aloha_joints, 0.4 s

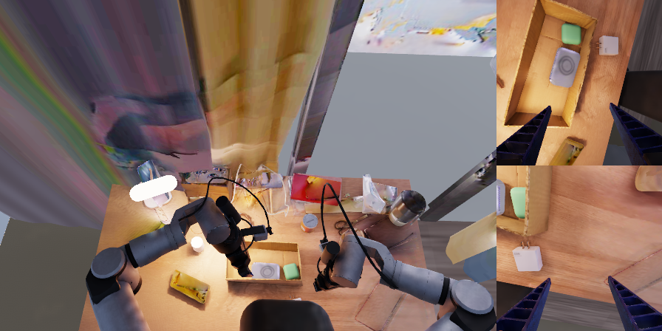R joints -60 -71 67 -123 -75 79 -39, 268 -229 130, 0 0 -100, 30 -95 0, 77. L joints -67 50 -58 -98 94 76 101, 320 43 174, -19 -41 -89, -90 -29 33, 81. Camera 72 35 1328, 46 1 -89, 3 -100 0
[-1.161, 0.869, -1.005, -1.709, 1.644, 1.330, 1.762, 0.78, -1.056, -1.236, 1.169, -2.151, -1.304, 1.379, -0.687, 0.74]

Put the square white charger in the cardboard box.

[-1.058, 0.909, -0.947, -1.733, 1.609, 1.324, 1.508, 0.79, -1.056, -1.236, 1.169, -2.151, -1.304, 1.379, -0.687, 0.76]
